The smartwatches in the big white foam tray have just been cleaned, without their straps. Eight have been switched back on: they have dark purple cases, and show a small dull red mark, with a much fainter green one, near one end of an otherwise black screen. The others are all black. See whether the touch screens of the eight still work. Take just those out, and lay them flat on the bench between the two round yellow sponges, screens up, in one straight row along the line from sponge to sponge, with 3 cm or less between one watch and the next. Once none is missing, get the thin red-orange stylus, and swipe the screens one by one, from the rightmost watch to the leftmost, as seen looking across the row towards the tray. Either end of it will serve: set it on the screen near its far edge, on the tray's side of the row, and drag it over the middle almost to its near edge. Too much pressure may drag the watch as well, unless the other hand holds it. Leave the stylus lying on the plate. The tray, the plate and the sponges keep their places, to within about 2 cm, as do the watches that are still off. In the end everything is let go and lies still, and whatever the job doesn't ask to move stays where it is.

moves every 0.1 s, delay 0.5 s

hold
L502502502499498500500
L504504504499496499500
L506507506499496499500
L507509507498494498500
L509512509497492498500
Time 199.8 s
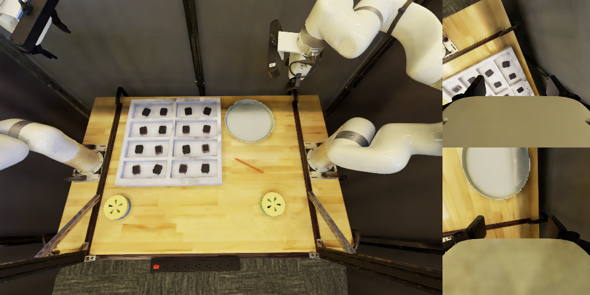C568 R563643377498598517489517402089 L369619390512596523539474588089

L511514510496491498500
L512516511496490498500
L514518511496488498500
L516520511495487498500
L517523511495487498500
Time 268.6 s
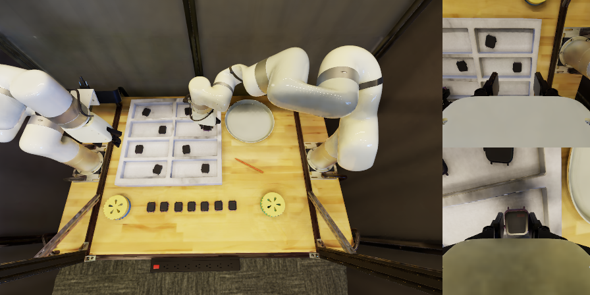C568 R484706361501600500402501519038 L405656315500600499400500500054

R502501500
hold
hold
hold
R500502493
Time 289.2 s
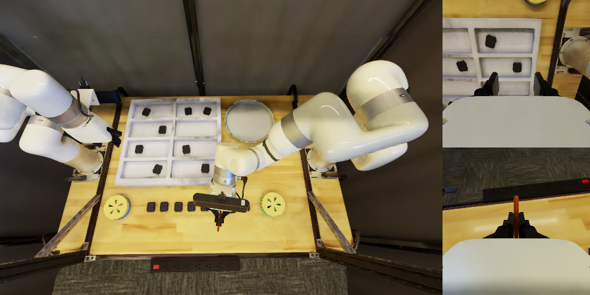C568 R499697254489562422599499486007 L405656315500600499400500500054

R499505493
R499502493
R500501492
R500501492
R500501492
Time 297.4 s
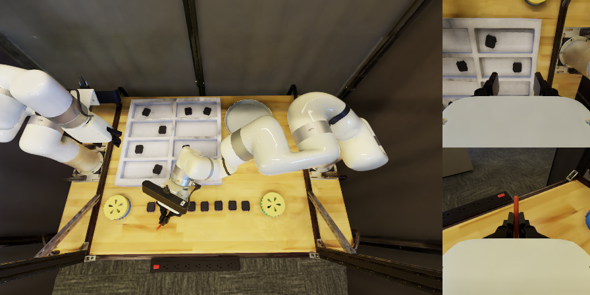C568 R446700253460548422589499454007 L405656315500600499400500500054

R500501492
R500501492
R486486504
R473471516
R477476514
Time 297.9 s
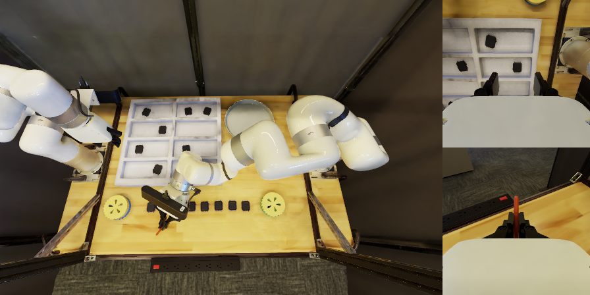C568 R446701249460548422589499454007 L405656315500600499400500500054

R492492504
R501502499
hold
hold
hold
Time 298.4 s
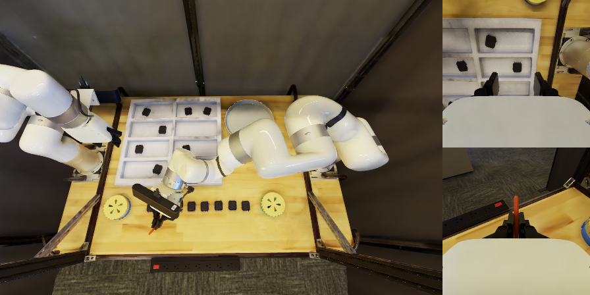C568 R439693251460547422589499454007 L405656315500600499400500500054

R496503503500501501500
R491505506499503501500
R488507508499503500500
R488507508499503501500
R491505506
R492505506499502500500
R490505507498503501500
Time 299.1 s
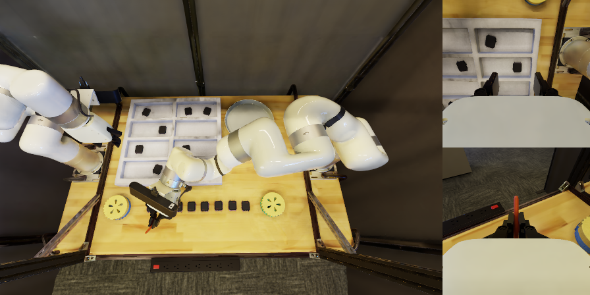C568 R437695252458547422588499453007 L405656315500600499400500500054

R489507508498504501500
R489508508499504500500
R491505506
R494505501
R496506497
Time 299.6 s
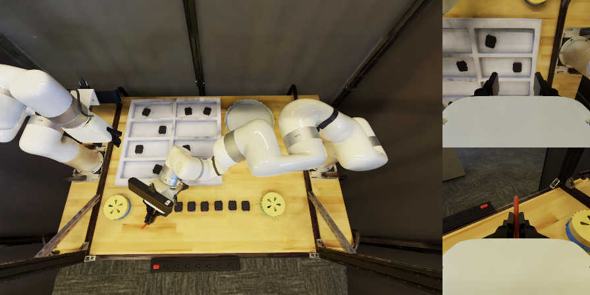C568 R432697255454544423586500449007 L405656315500600499400500500054

R498504494
R499502492
R500501491
R500501492
R500501492
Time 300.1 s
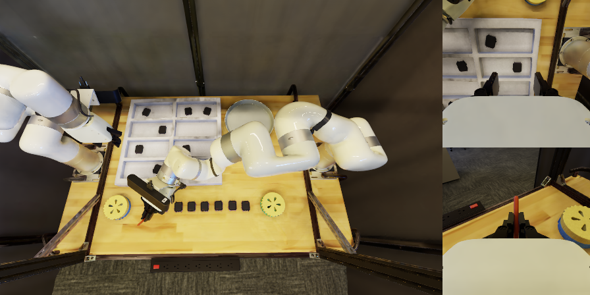C568 R428700257451543424584499446007 L405656315500600499400500500054

R499501493
R499501492
R500501492
R500501492
R500501492
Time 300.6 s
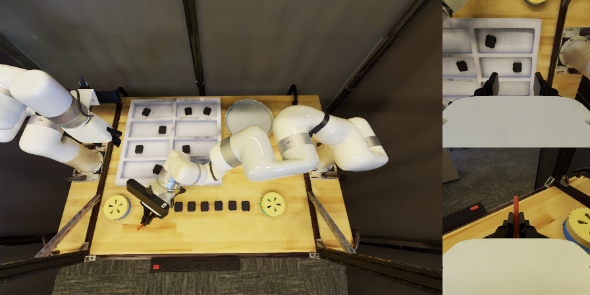C568 R428701252451543424584499446007 L405656315500600499400500500054

R486486504
R473470516
R478475516
R493491504
R501502498
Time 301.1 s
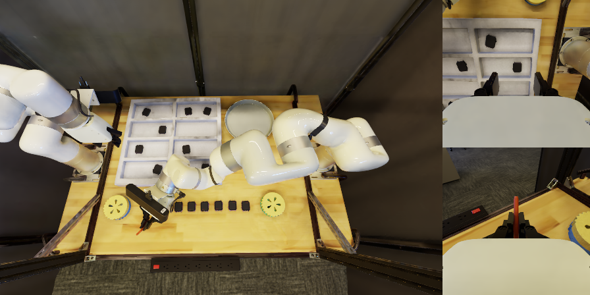C568 R428701248451543424584499446007 L405656315500600499400500500054

hold
hold
hold
hold
R495502504499502501500
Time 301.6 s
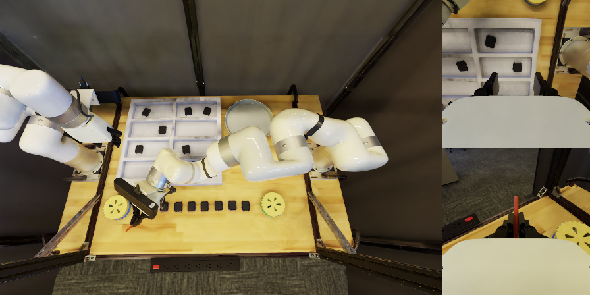C568 R421694252451543424584499446007 L405656315500600499400500500054

R491504508498503501500
R490507510499504501500
R490506510499504501500
R490506509498504501500
R489506511498504501500
R490507510499504501500
R494504506
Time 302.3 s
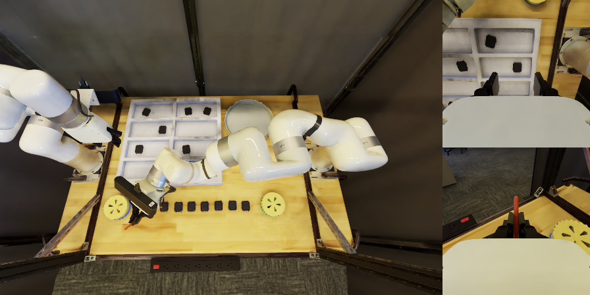C568 R419695255448541426582499442007 L405656315500600499400500500054

R496505500
R495506497
R496509495
R496509494
R497506494
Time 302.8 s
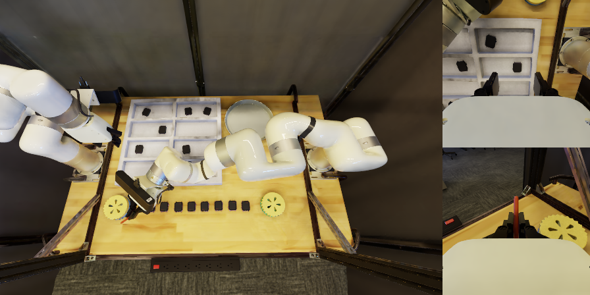C568 R414698259443539428578499437007 L405656315500600499400500500054

R499503493
R500502492
R500501492
R500501492
R500501492
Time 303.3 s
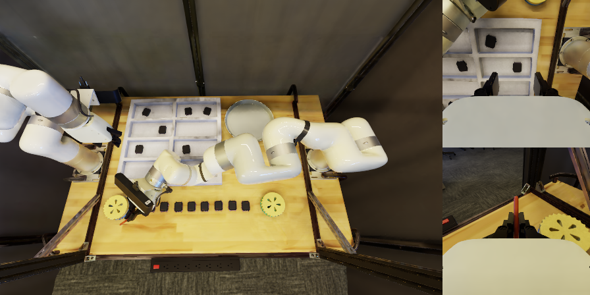C568 R412701256442539428578499437007 L405656315500600499400500500054

R500501492
R499501493
R499502492
R500502493
R505479500
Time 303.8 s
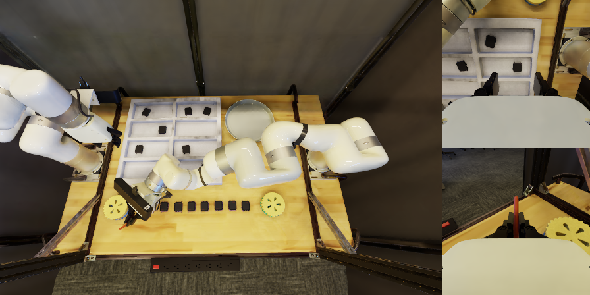C568 R412701252442539428578499437007 L405656315500600499400500500054

R509455507
R504460507
R501484503
R501504501
R500502500
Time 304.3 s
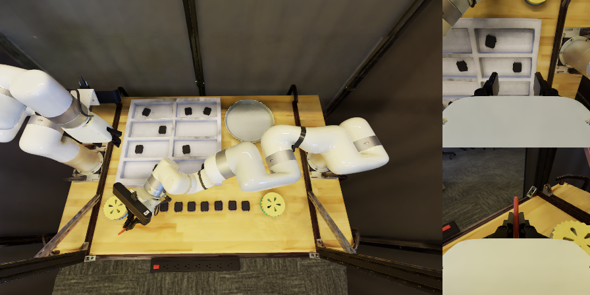C568 R413701249443539428578499437007 L405656315500600499400500500054

hold
hold
hold
R500501505
R500501518504499501500
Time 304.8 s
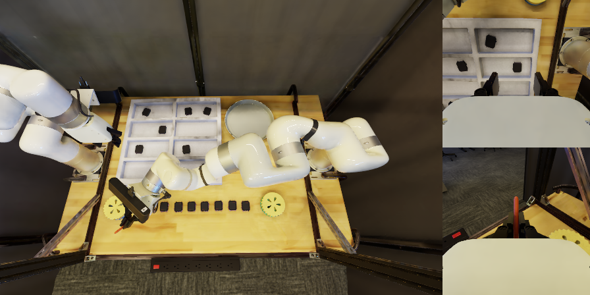C568 R414690251442539428578499437007 L405656315500600499400500500054

R501502538508498502500
R504502556511497503500
R510504572514496502500
R519506583516494501500
R529506592517493500500
R543509598518492498500
R557510600518491497500
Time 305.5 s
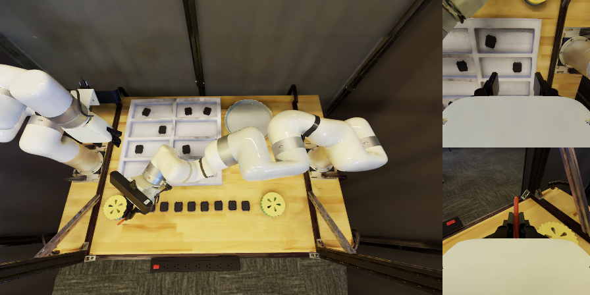C568 R415692265444545430580509441007 L405656315500600499400500500054

R571511598516489495500
R585511592515488493500
R596511584513488492500
R605510572510488491500
R609509560508489490500
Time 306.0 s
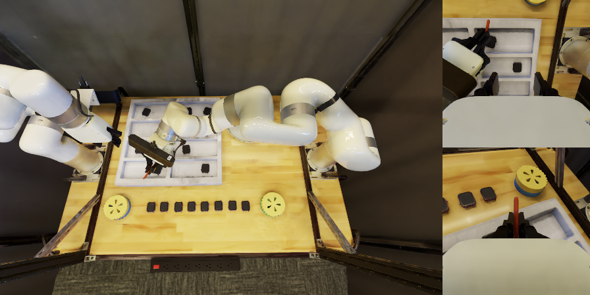C568 R433697313455567441588525460007 L405656315500600499400500500054

R609508545506489490500
R606506533504489490500
R597505522502490491500
R584503513500492492500
R569502506499494493500
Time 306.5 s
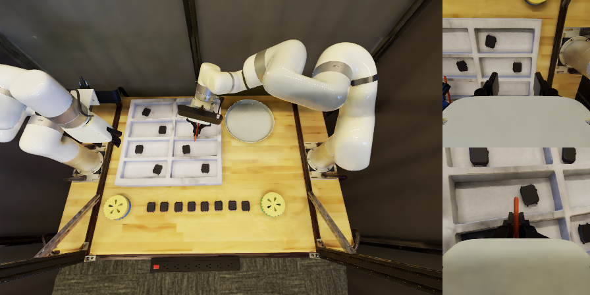C568 R484704356480584450598517489007 L405656315500600499400500500054

R550501502499495495500
R529500500500497497500
R511500500
R502499500
hold
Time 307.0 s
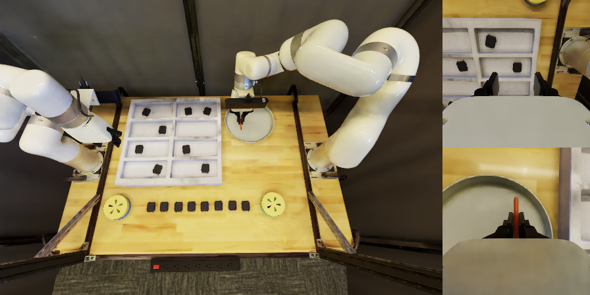C568 R531707367502587452600501508007 L405656315500600499400500500054

hold
hold
hold
R500505500500500500490
R500510500
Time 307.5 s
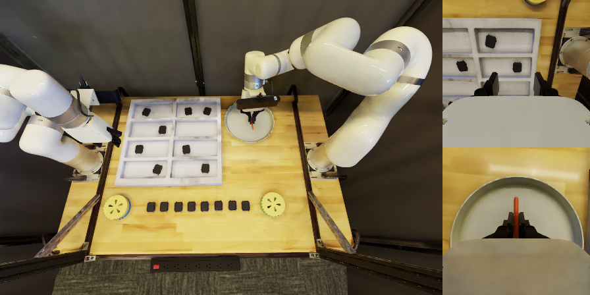C568 R538707367506587452599499510007 L405656315500600499400500500054

R501512499
R501512499
R500512499
R500512499
R501507499
R501507499
R500508500
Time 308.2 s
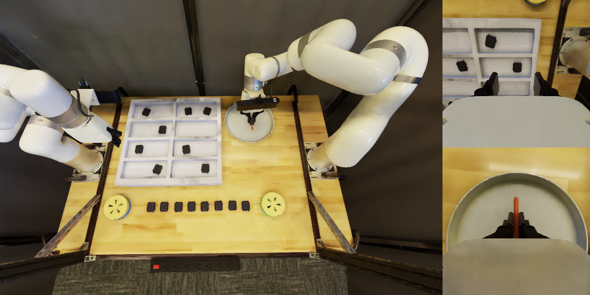C568 R538711368506588452599499510007 L405656315500600499400500500054

R500506499
R500504499
R500505500
R500504499500500500518
R500501499499500500518
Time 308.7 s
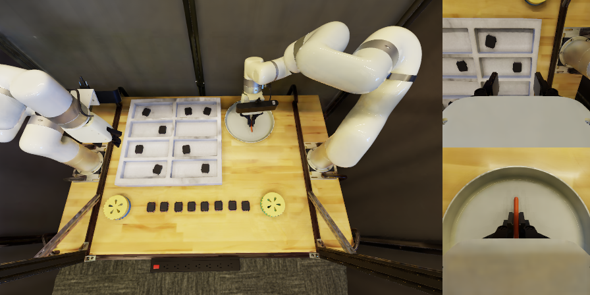C568 R539715368506587452599499510007 L405656315500600499400500500054

R499500500500500500515
hold
hold
hold
hold
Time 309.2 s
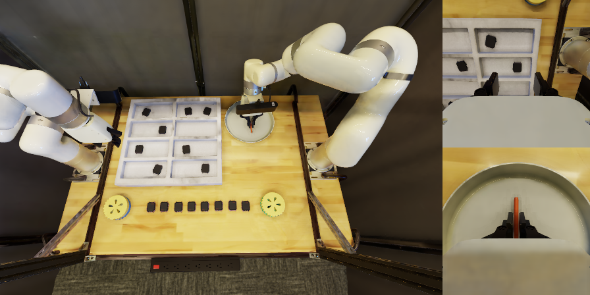C568 R539717367506587451599499510019 L405656315500600499400500500054

R500485500
R500470500
R498477502
R498492502
hold
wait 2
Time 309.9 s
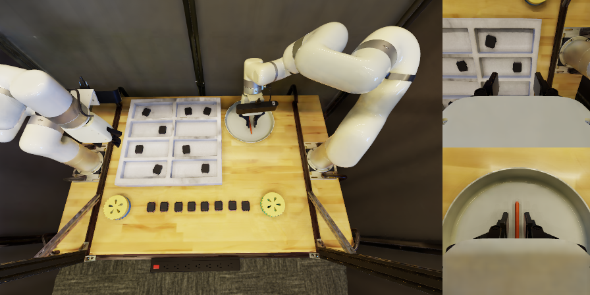C568 R539711367507587451599498510023 L405656315500600499400500500054

R501481500499500500536
R500460500500500500536
R496450504502500502526
R497450503501500502508
R498451503
R497450503
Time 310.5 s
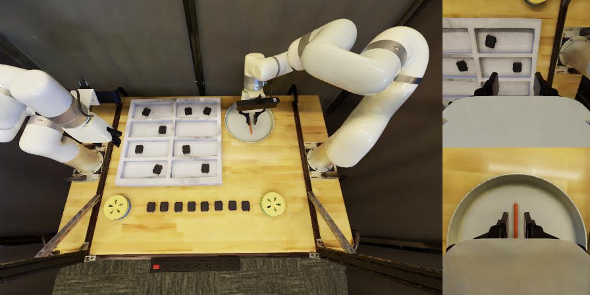C568 R540707366507586450599498510033 L405656315500600499400500500054

R497470503
R497490503
hold
hold
hold
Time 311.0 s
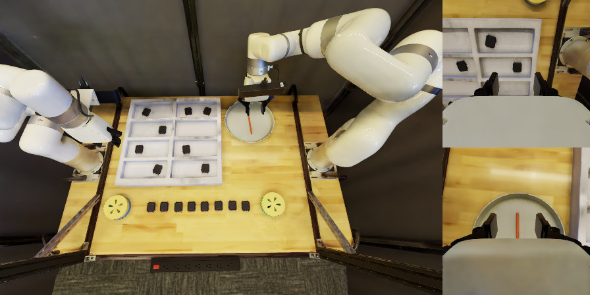C568 R539682367506587450599498510058 L405656315500600499400500500054

hold
hold
hold
hold
hold
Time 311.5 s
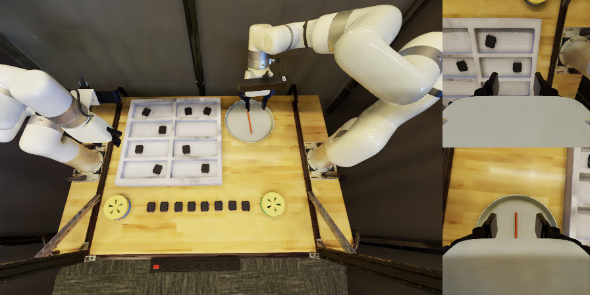C568 R539679367505587451599499510058 L405656315500600499400500500054

hold
hold
hold
hold
hold
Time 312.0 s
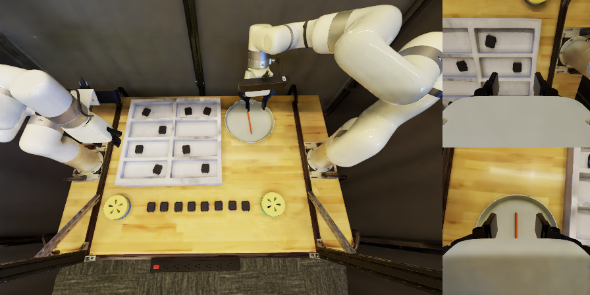C568 R539679367505587451599499510058 L405656315500600499400500500054

done
